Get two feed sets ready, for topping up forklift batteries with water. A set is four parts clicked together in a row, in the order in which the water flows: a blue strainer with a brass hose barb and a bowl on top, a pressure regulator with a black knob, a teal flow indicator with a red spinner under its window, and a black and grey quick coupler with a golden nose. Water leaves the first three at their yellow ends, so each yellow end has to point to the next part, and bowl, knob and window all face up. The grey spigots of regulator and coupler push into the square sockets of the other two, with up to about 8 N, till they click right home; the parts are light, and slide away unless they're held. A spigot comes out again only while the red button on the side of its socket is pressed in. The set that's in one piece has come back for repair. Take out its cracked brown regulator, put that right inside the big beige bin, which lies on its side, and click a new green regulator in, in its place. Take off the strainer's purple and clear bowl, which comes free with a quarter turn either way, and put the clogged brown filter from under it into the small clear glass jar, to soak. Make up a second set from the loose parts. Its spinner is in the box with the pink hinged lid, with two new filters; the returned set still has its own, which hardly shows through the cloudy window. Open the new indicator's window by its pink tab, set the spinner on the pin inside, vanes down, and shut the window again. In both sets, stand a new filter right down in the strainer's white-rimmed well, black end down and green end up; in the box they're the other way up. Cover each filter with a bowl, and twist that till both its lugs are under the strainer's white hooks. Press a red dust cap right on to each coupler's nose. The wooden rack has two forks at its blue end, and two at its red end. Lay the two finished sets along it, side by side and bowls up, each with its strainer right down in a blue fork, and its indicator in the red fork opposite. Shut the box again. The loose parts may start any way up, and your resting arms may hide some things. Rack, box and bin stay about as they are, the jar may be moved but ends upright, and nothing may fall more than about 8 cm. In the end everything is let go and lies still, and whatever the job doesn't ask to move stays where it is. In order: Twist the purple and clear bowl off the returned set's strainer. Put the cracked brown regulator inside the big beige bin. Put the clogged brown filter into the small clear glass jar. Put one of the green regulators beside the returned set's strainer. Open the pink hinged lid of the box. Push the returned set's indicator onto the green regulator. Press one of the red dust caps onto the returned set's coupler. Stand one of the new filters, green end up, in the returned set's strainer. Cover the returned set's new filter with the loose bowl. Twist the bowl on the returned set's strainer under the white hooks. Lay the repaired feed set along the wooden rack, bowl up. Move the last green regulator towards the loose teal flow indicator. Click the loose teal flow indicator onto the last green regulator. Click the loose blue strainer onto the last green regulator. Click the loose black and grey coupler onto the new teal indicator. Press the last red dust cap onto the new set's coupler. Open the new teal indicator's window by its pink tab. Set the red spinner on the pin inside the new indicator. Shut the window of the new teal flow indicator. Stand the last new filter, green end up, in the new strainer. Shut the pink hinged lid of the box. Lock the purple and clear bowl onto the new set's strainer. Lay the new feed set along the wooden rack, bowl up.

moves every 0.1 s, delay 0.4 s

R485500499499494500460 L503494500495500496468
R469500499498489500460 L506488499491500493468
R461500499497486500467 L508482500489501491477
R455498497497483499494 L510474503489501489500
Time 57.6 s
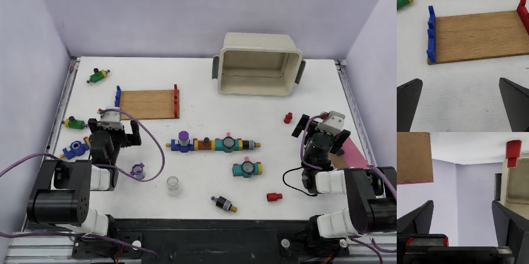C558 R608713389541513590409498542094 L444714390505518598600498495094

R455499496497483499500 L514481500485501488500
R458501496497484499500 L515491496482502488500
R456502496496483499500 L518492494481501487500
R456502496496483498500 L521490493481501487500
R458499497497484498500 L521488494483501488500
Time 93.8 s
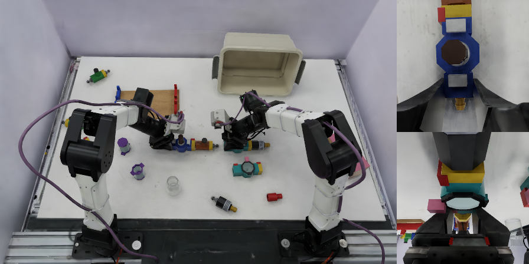C558 R530735379431572498503500400030 L487734379573568499496502400030

L477500498500498504490
L477500498500499504490
L479500498500499504490
L482500498500499504490
L485500498500499504490
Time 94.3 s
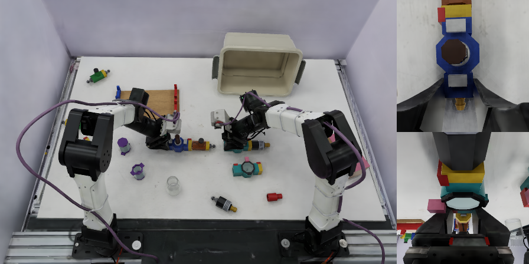C558 R530735379431572498503500400030 L485734379574567499496502400030

L486500499500499504490
L486500499499498504490
L486500499499498504490
L486500499499498504490
L487500499499498504490
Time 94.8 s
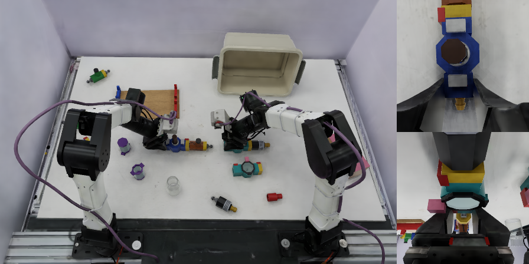C558 R530735379431572498503500400030 L482734379574567499496502400030

L486500499499498504490
L488500499500499504490
L492500499500499503490
L495499499
L495499499
L495499499
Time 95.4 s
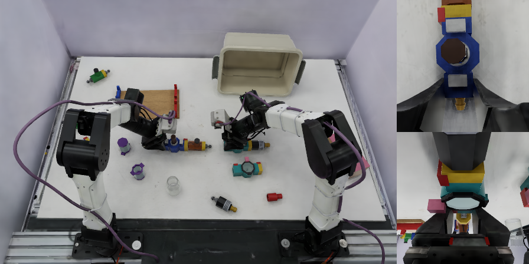C558 R530735379431572498503500400030 L481734379574568499497501400030

L497499500
hold
hold
hold
R500500500500500500527 L501499500500500500534
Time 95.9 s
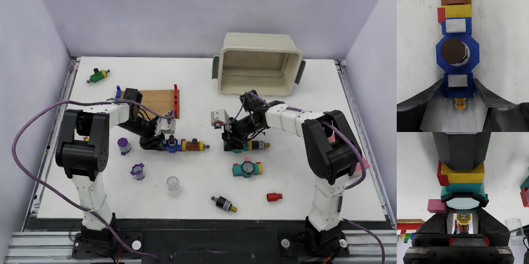C558 R530735379431572498503500400030 L479735379572570499497501400030

R500500500500500500527 L501499500500500500534
R500500500500500500525 L501499500500500499532
L506496501501501496500
R500502498 L508496501501501496500
R500502498 L507496501501501496500
R500502498 L507496500501501496500
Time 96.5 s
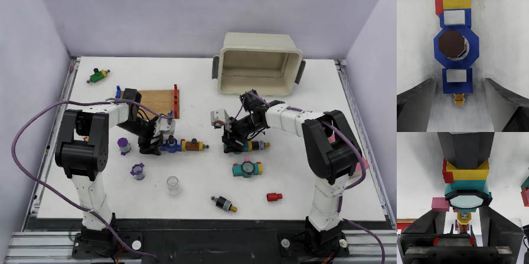C558 R530735379431572498502500400054 L477736379569572499498500400062

R500486499 L507496500501501496500
R500471499499500501500 L506496500501501496500
R500465499 L505497501501501497500
R499455497499500503500 L504498501
R500454493498500505500 L502498502
R501454491496500506500 L501499502
R502468491495500505500
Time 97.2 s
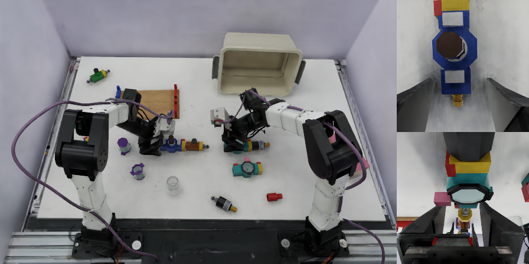C558 R530732380430572499502501400055 L478735378570571498498500400063

R500467491495501505500
R498466490495501505500
R497459491495501506500
R497465493497500505500
R495463493497500506500
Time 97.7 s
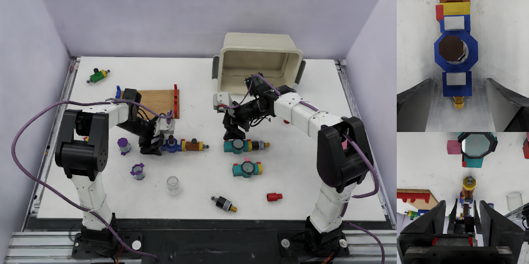C558 R528715381425566501502504400055 L479735379571570499498500400063

R495464491495500506500
R492459492495501507500
R494467492496500505500
R483464491496500507500 L499481500
R471461489496500509500 L500462500
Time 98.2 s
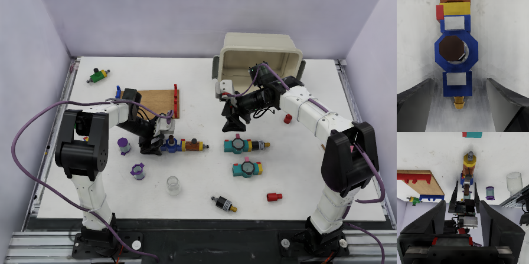C558 R525700381420560501501503400055 L479735379571570499498500400063

R465481490496501510500 L501449500
R462503491497500511500 L502443501
R466523494498501511500 L502448497
R477523500499501508500 L501469492494500501500
R481524504501501508500 L503471489493500502500
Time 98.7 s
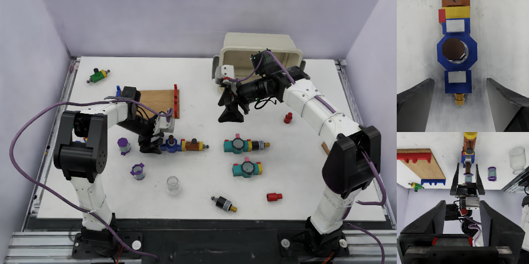C558 R520687380415553502499502400055 L479730379572570500498502400063

R482524506503501509500 L506469488493500502500
R483537504502501509500 L509459491495500502500
R485533502501500507500 L508463493496500501500
R485534504503500508500 L514466492496499502500
R486538505503500509500 L520471490494499502500
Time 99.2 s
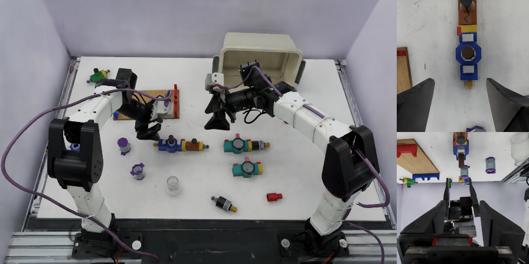C558 R511694377410545501498498400055 L479712381572570502498505400063

R488550503502500509500 L527470490494499502500
R490541502501500507500 L520478493495498502500
R491534504502500506500 L518501495495497503500
R491527504503499506500 L518524495494497504500
R492530503503499505500 L524537497496497504500
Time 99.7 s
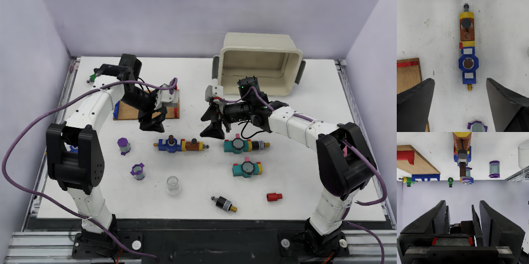C558 R509706377407536502497499400055 L485698380572569500495505400063

R495530500 L519533499497498504500
R497524499 L512536505500497504500
R497513499 L506538510501496503500
R498509499 L504547508500496504500
R498511498 L504545508500497504500
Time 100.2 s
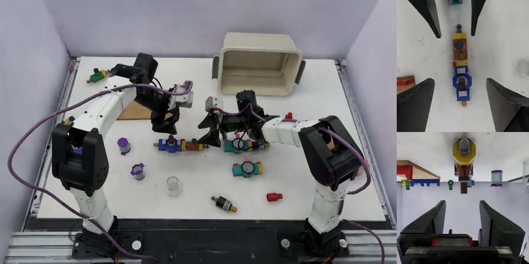C558 R506718378405530502497500400055 L495698377572569496494501400063

R499512497 L505533509501498503500
R499513497 L503531509500498503500
R500511497 L501532507499498504500
R499507498 L500534505498498504500
L500534503497498505500
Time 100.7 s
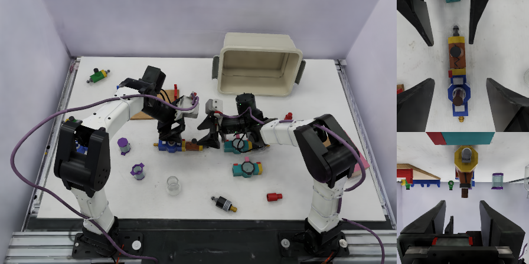C558 R506719378404528503497501400055 L498709376572569497495501400063

L499531503498498505500
L499529502498498505500
L499528502498498504500
L499528502497498504500
L499528502497498504500
